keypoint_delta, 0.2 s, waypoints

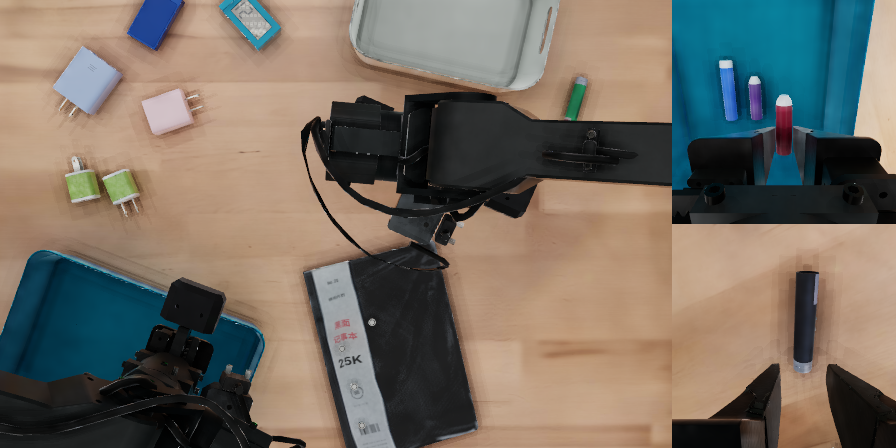R 105 817 32, 2 100 0, -92 2 40, 25. L -147 781 -173, 2 100 0, 35 0 94, 13. Camera 858, 1 100 -4, 100 -1 0

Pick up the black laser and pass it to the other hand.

R496516497506499498498500503 L501520500496501488505501513
